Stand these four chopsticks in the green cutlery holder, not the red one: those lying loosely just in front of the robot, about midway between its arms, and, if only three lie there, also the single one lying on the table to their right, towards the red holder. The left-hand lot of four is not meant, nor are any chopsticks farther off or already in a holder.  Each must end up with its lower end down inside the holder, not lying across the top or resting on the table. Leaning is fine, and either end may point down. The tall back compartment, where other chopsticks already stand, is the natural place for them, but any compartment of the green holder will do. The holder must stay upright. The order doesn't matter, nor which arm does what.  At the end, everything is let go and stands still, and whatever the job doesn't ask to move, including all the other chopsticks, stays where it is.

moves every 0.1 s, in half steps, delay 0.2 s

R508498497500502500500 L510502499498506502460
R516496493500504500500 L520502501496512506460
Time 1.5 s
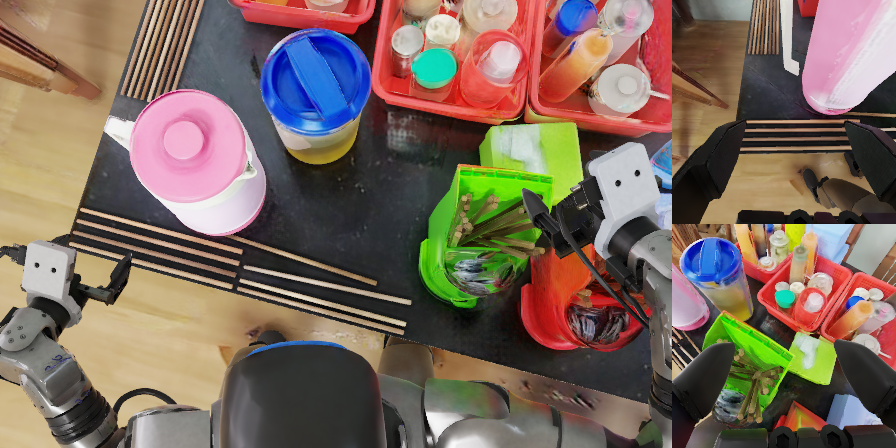C581 R559681292460559570588503547082e578661220 L427722278526560575595496471082e438707211

R535492486500512500500 L548508501493528513460
R555490478500518498500 L570510499489540521474
R568486473500524498500 L594518495488554527486
R572484471500524498500 L608522492486562529495
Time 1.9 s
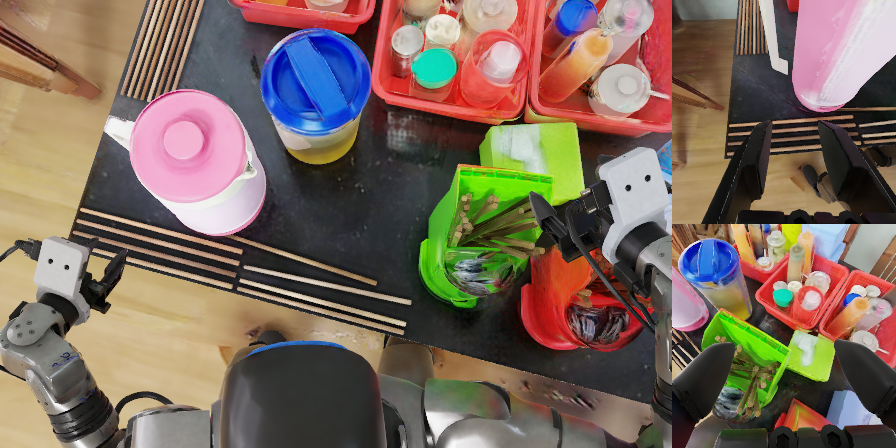C581 R564680290463559572590505543082e578661218 L434723277533564569591499458028e437707211

R564484473500522498500 L611530488486568529500
R555486478500518498500 L611534486486570529500
R537490485502512498500 L607538487488570529500
R525494490502508498500 L605540487490570529500
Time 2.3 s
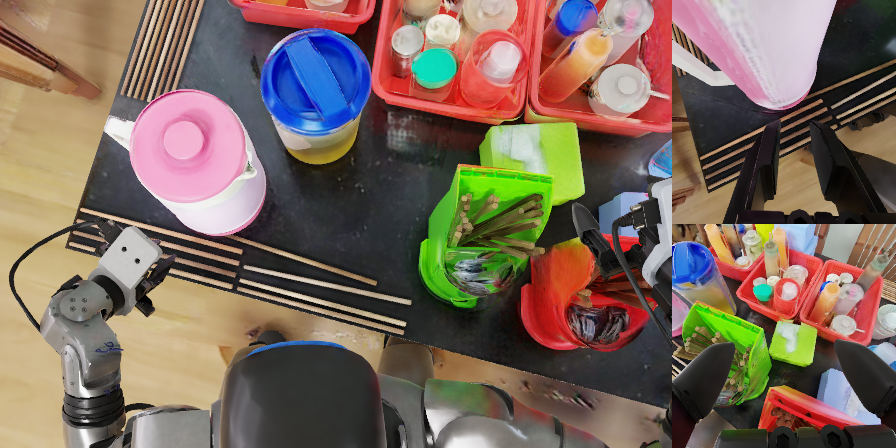C581 R574677285472559576595505531082e577662214 L452728275544576548567507426023e434704214

R512498495 L601546483490570529500
R506498498 L597550483490568531500
R506498498 L591556486488568533500
R504498498 L588556490488566535500
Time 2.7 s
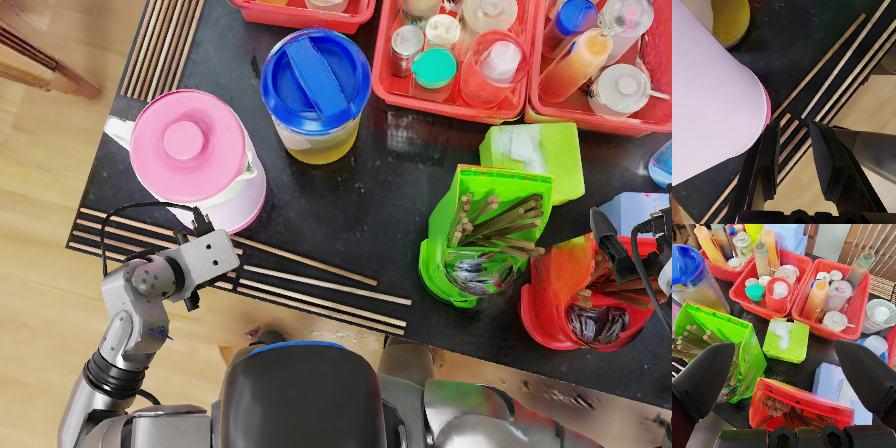C581 R577677284474558577596505528082e577662212 L468733273547584527534512407023e432703223

R504500500 L578556495486562535500
L566552499487558537500e551486603
L544548505488546533500e546482585
L532546502490536529500
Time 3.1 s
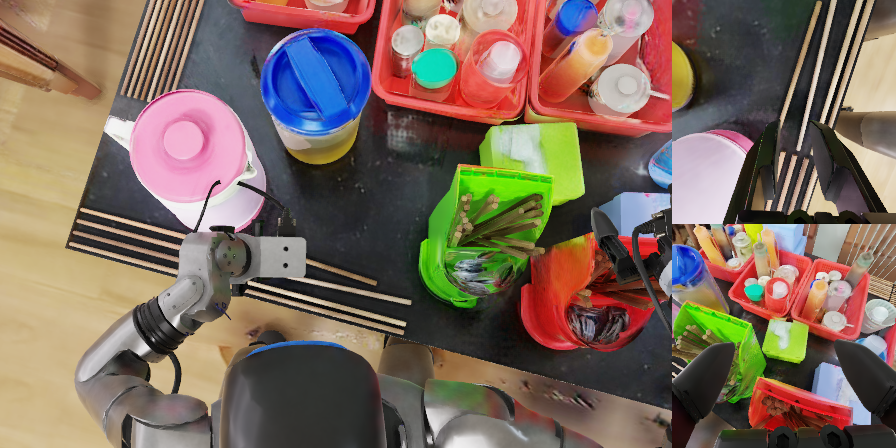C581 R577677284475558577596504528082e577662212 L484741273537593506493509401023e437704240

L518538501491522519500
L511522507497516514500
L503510508501508508500
L503500508
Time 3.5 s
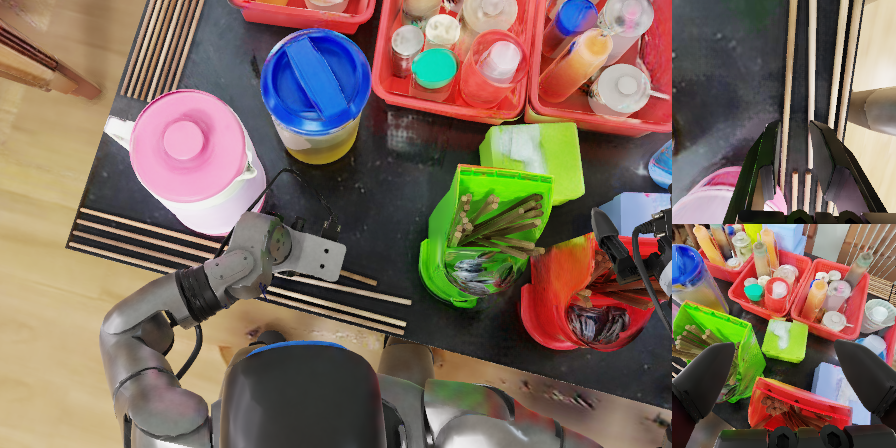C581 R577677284475558577596504528082e577662212 L489749273522597493471499404023e444702250

L503494510
L505494510
L505494512
L505492512
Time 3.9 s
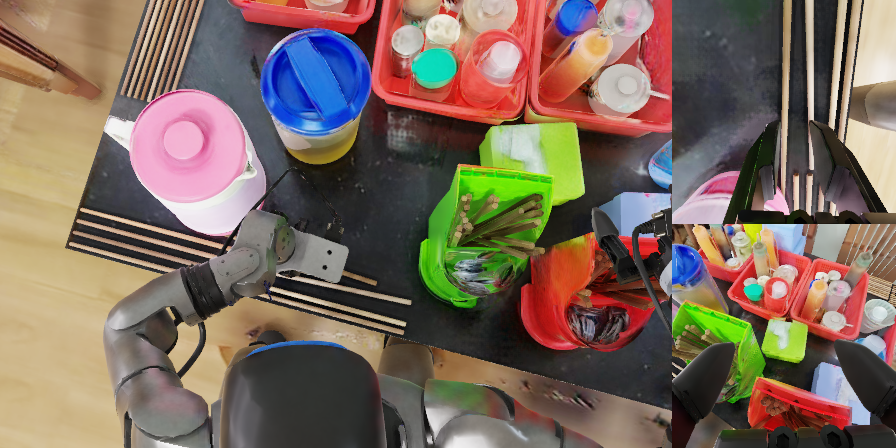C581 R577677284475558577596504528082e577662212 L489750272520598492470498405023e445702251

L503494510
L500496506
L500496504
L500498504
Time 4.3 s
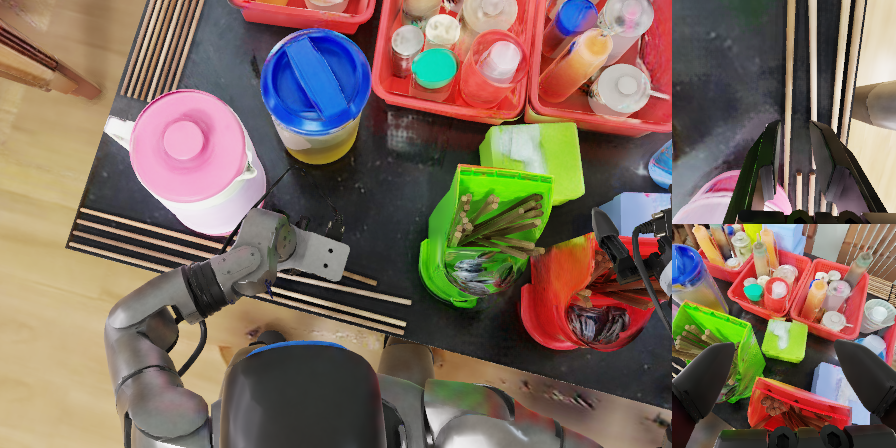C581 R577677284475558577596504528082e577662212 L489750274520598493470500405023e446702252

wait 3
L502510502
L502522502498500502500
L502536502
L502544498
L500546494
L499544492
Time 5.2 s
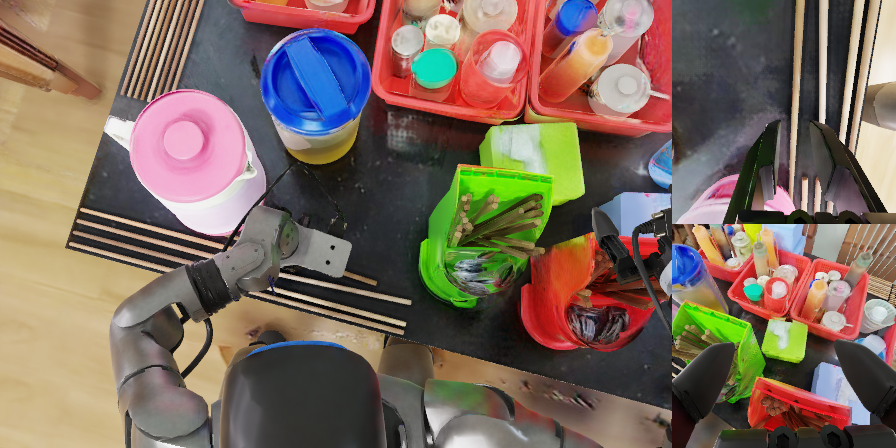C581 R577677284475558577596504528082e577662212 L490754275519598494470500405023e447702252

L499534492
L499526492
L499516492496502500477
L499512490496502500477
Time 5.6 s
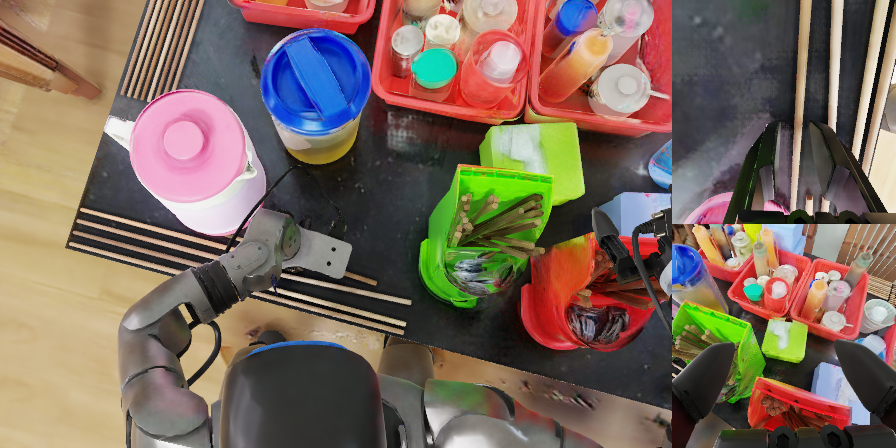C581 R577677284475558577596504528082e577662212 L489759275519598494470500405023e449704251

L501508490496500500489
L501506490
L501506490496500500495
L499506490
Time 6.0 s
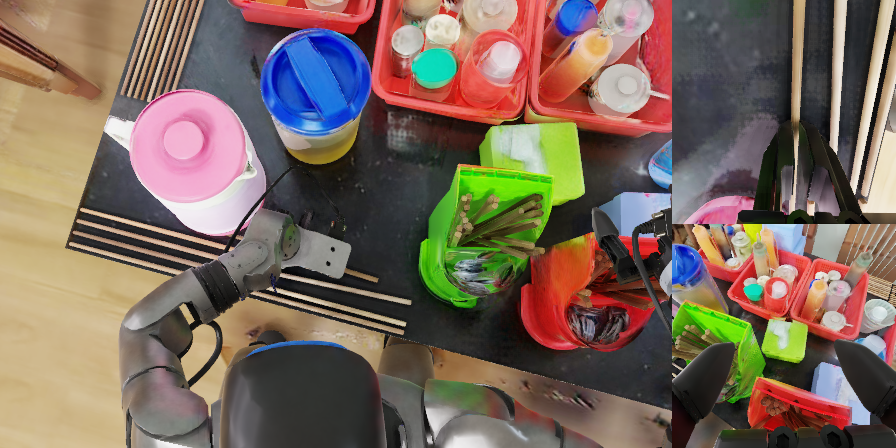C581 R577677284475558577596504528082e577662212 L489760275519598494469500405005e449704251

L499506492
L499506492
L497506492
L497506492
L497506492
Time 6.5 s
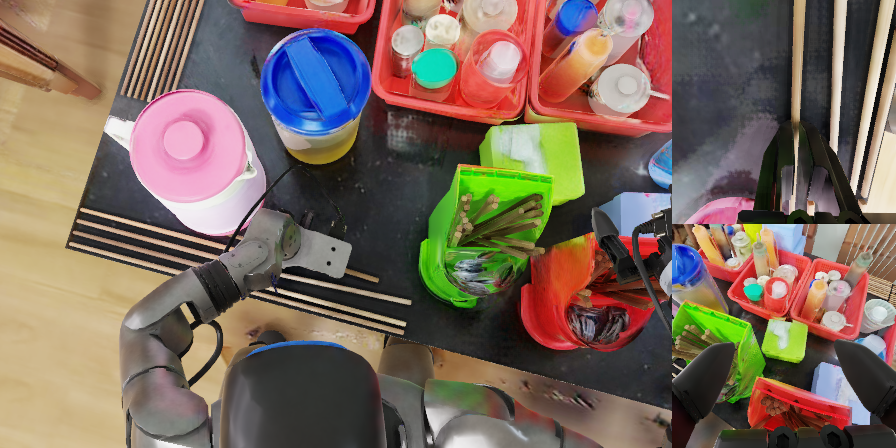C581 R577677284475558577596504528082e577662212 L490760275519598493469499405005e450704251

L497506492
L499506492
L499506492
L497506492
L505502490
L511498487
L529498482
L541498481
L553498480
L553500484502496502496
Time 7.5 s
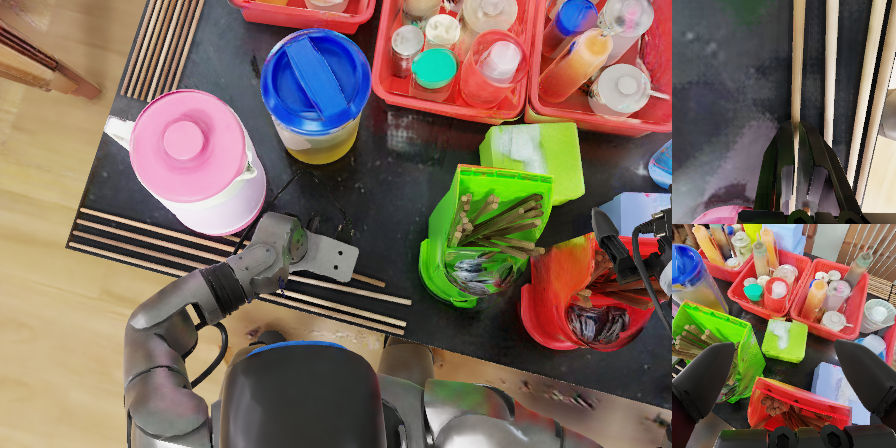C581 R577677284475558577596504528082e577662212 L493760273520598492469498405005e452705251

L545498487502492502496
L533498488502490504496
L513500489504486502496
L501500486502484502496
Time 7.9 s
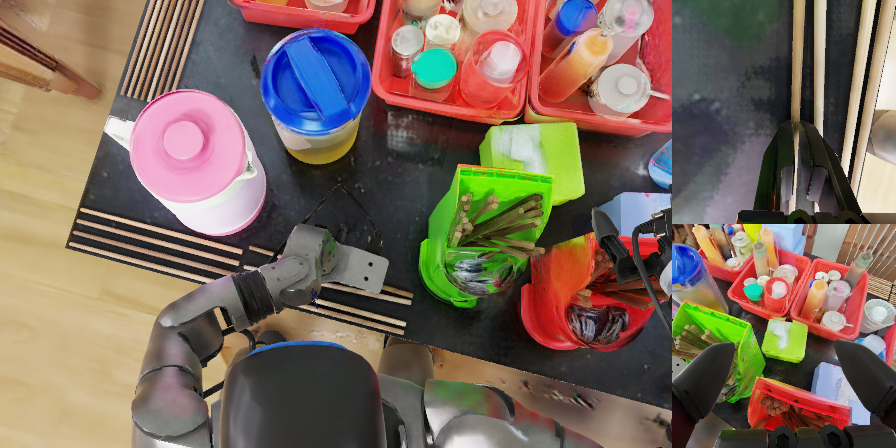C581 R577677284475558577596504528082e577662212 L503759269520598491472497404005e459706250

L493498488502486502496
L487498493502488502496
L490500499502494502514
L492500501502498500512
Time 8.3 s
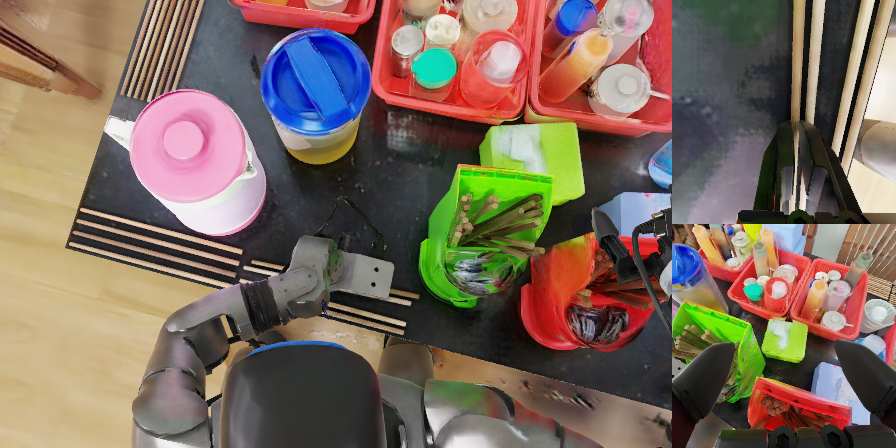C581 R577677284475558577596504528082e577662212 L504760266520598493480497402005e460708248

L496494502502500500509
L500486502
L496476502
L492468505
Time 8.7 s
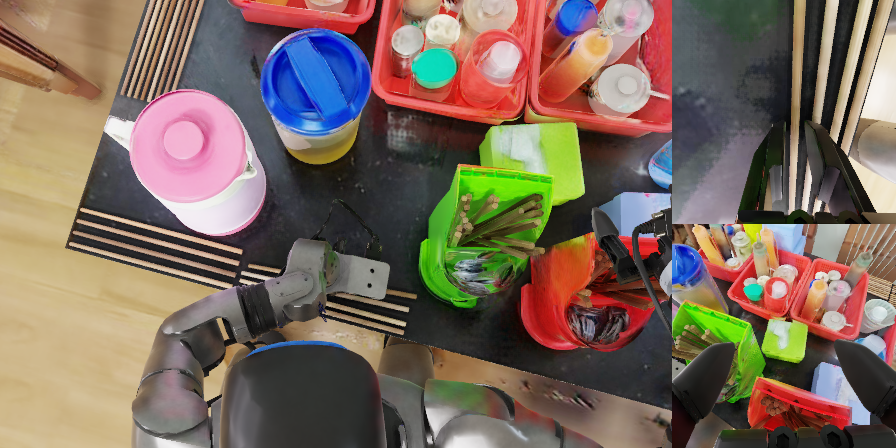C581 R577677284475558577596504528082e577662212 L502759266519598493481497402015e458708248

L470474506502500496500
L454482505501498490500
L426486505499498480540
L412484504496498472540
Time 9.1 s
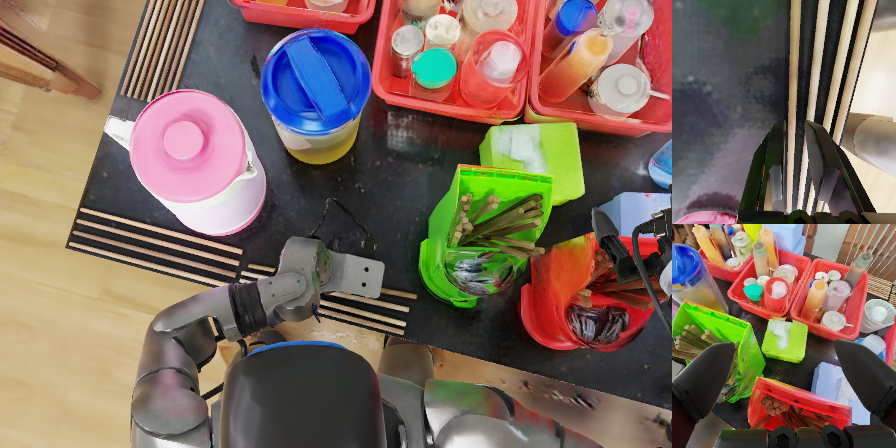C581 R577677284475558577596504528082e577662212 L496756266519598494483497402015e452706247

L400480509496498470533
L410476510498500466514
L431478513500500472505
L447482512500500476500
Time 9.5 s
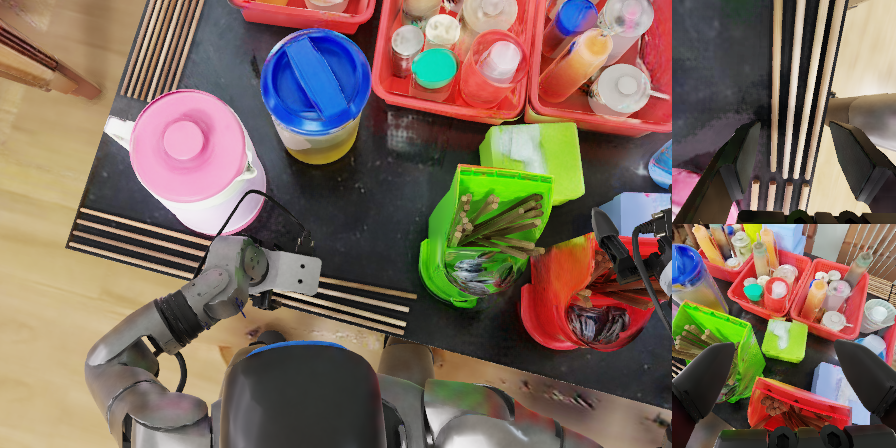C581 R577677284475558577596504528082e577662212 L478755265532594489484494401061e437703240

L475486510501500486500
L486492507502500494500
L496496506
L494498504
